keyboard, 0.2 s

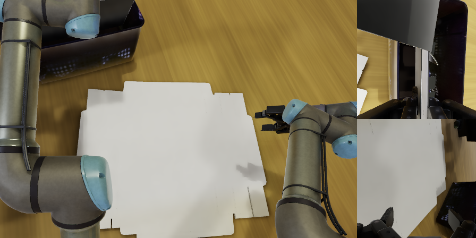R 429 844 440, -75 64 16, -63 -77 13, 85. L -200 698 725, -20 87 44, -37 -49 79, 9. Camera 1114, 15 88 45, 99 -16 0

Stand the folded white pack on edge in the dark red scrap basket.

L> a2 f11 w5 k1 x8
